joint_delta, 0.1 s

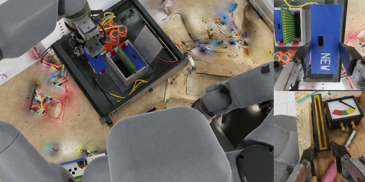R joints -152 -38 59 115 32 11 -15, 162 -69 32, -26 66 -70, 93 36 0, 28. L joints 112 68 -73 -92 -40 -25 66, 441 106 283, -16 -7 -98, -43 90 0, 41. Camera 4 45 1293, 28 -5 -96, -19 -98 0

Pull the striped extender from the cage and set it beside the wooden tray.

R549540480515498510462505 L500500500500500500500459
